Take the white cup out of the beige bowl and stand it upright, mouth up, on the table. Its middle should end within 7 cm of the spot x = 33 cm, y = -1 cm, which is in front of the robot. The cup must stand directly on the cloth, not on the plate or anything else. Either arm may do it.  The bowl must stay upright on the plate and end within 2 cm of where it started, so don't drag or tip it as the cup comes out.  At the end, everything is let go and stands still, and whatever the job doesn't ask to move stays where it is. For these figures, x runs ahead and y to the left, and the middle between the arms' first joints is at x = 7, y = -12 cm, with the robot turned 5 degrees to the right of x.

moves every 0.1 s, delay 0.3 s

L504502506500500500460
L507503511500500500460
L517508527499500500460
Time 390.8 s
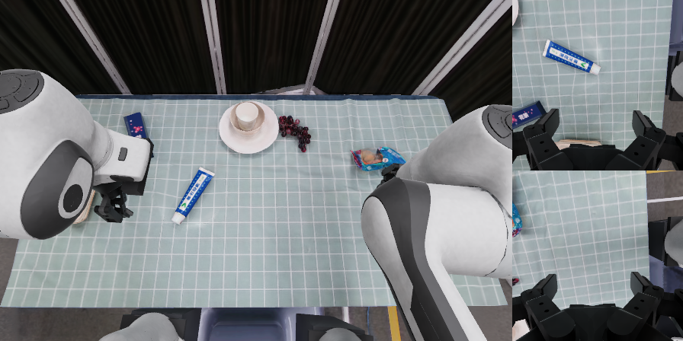C569 R564646280500600497489497401085e553561164 L437646292499600498493498400085e428561175

L526513541498500500470
L538521559496500500485
L547527573494499500494
L552533581493499500500
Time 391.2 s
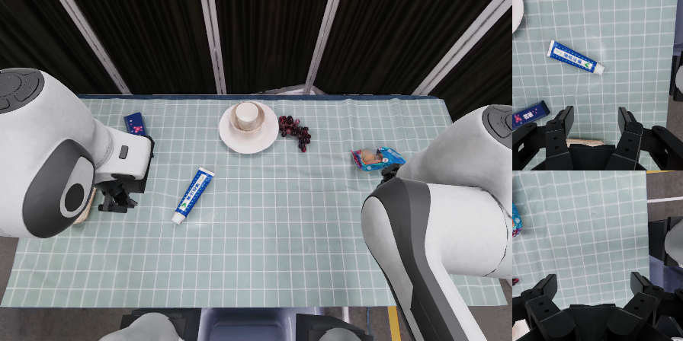C569 R564646280500600497489497401085e553561164 L438645295499600501493501400049e429560178

L554536586492499499500
L554538587492499499500
L553537586493499499500
L552536585494498499500
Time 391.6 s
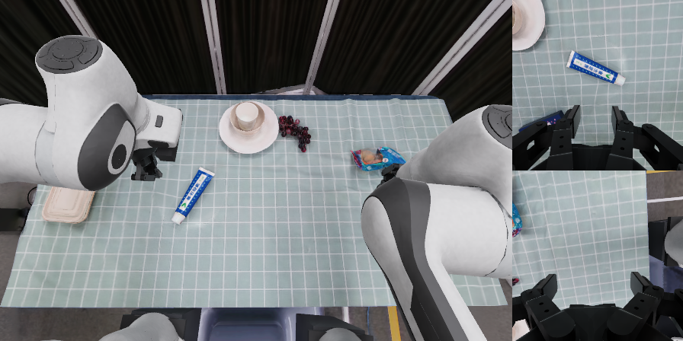C569 R564646280500600497489497401085e553561164 L449649312498600501492501400038e431554197

L551536584495499499500
L550537583496499500500
L548538582496499501500
L546541580496499502500
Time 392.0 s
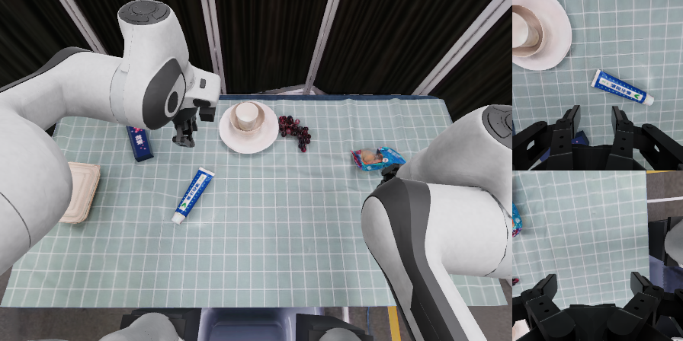C569 R564646280500600497489497401085e553561164 L464658335500600496492496400038e436554228

L544543579496499503500
L540544573496499503500
L537544568496499503500
L530541557496500503500
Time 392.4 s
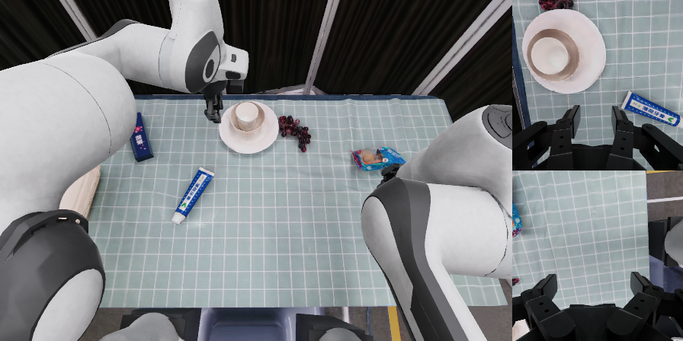C569 R564646280500600497489497401085e553561164 L478668357502600494492494400038e442564253

L524537549497500503500
L516529537498499503500
L510521527499499503500
L505513517499499503500
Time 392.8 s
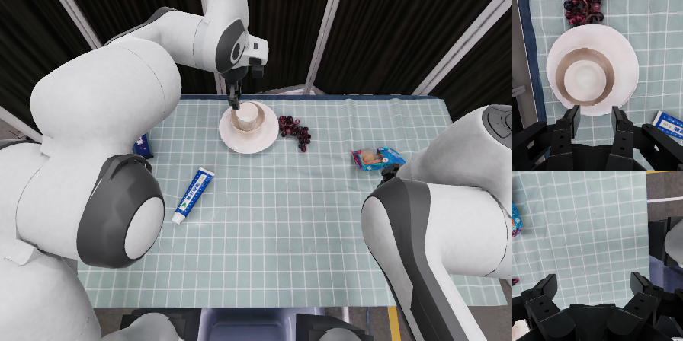C569 R564646280500600497489497401085e553561164 L489679374502600491492491401038e448580271

L501506510499499504500
L499503506499500504500
L499503504499500504500
L499504503500500504500
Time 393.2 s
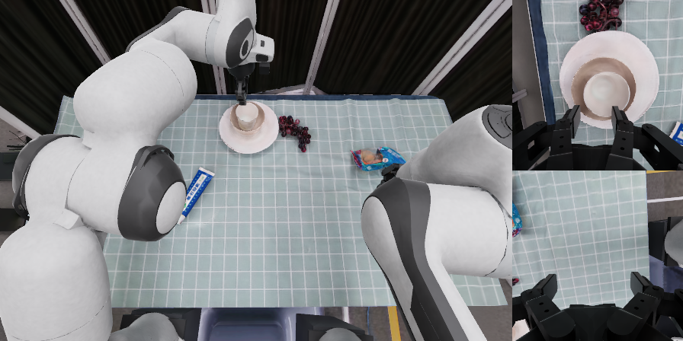C569 R564646280500600497489497401085e553561164 L493685381502599490492491401038e450590278

L499506502500500504500
L500507502
L500505502
L499503502
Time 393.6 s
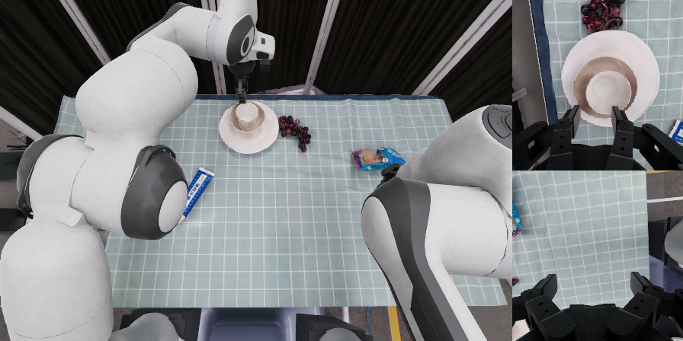C569 R564646280500600497489497401085e553561164 L493684382501600490492490401038e451592279

L498500502
L498498501
L499497499
L500498499
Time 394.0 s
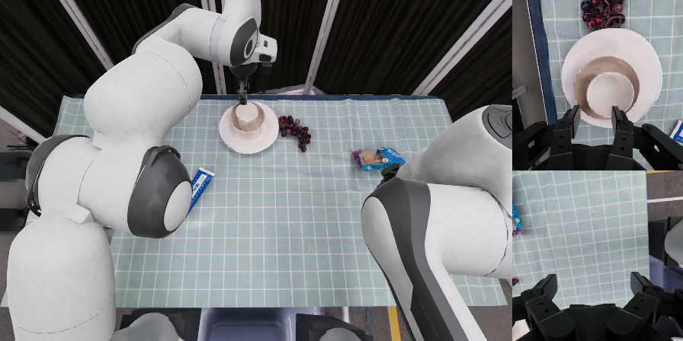C569 R564646280500600497489497401085e553561164 L493686382499599490493490401038e452593280

L500499498
L500499498
L500499498
L500499498
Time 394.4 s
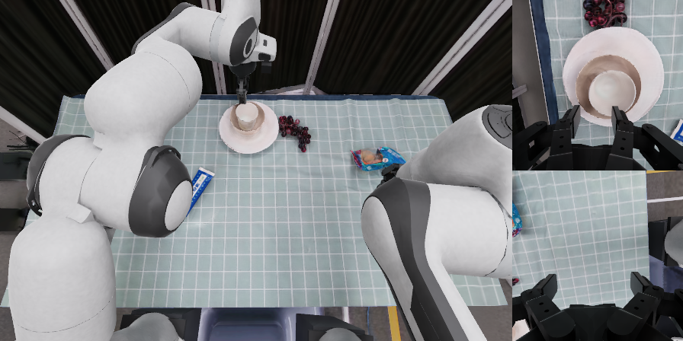C569 R564646280500600497489497401085e553561164 L493686383499600490493490401038e452594280

L500499498
L500499498
L503501499
L507503501
L510513502
L512522504
L509529505
L506533507
L504530508
L502525509
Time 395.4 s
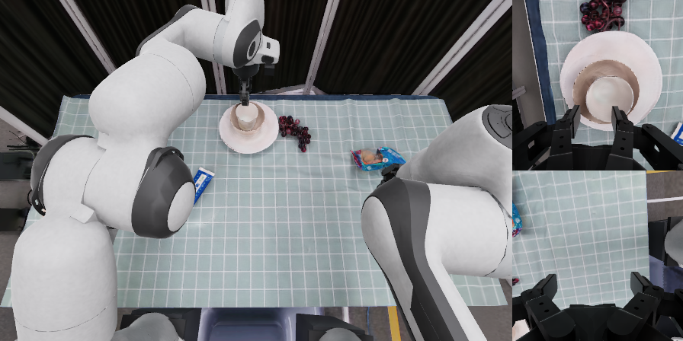C569 R564646280500600497489497401085e553561164 L494687382498599489492489401038e453594280

L502519509
L502514508
L502511508
L502510508
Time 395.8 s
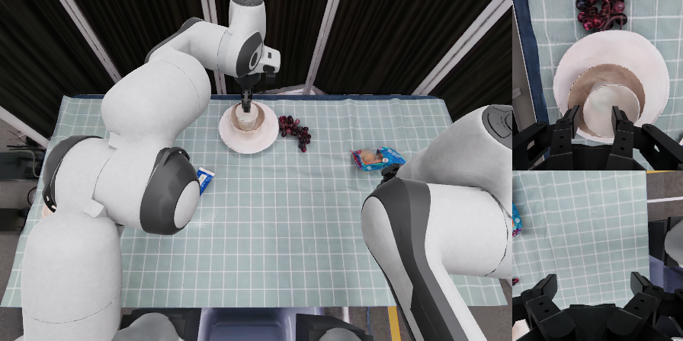C569 R564646280500600497489497401085e553561164 L495696381498599488492488401038e454598281

L502509508502499499462
L502508507502499499462
L502507507502499499463
L502506508502499499479
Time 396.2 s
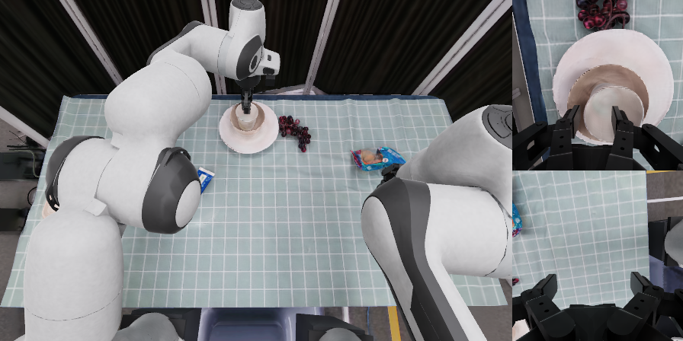C569 R564646280500600497489497401085e553561164 L495698381498599488492488401038e454599282

L502506507502499499494
L502506507502499499495
L502505507502499499495
L502504505
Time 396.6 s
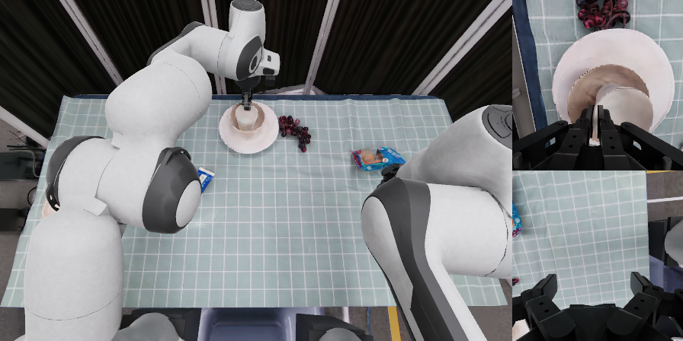C569 R564646280500600497489497401085e553561164 L495698381498599488493488401005e454599282

L501503503
L501502501
hold
L500498500
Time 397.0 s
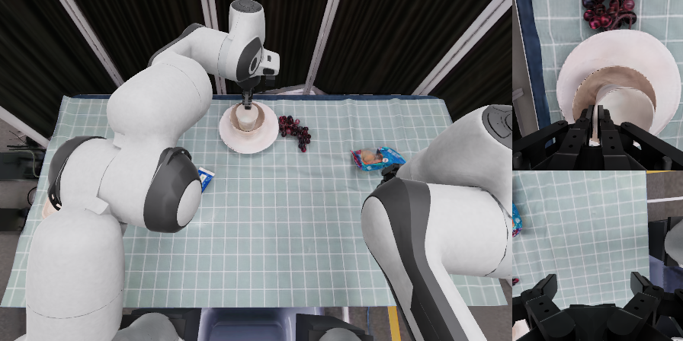C569 R564646280500600497489497401085e553561164 L496699383499599490493490401005e454600282

L500495500
L500485500
L500476500
L500462499
L499452496
L499448493
